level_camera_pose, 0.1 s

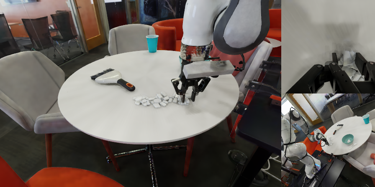R 162 344 464, 1 100 1, -100 1 -9, 37. Camera 371, -4 55 83, 100 7 0
R540586366501600501400501491037

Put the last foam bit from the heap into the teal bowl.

R540586366500600500400500492036
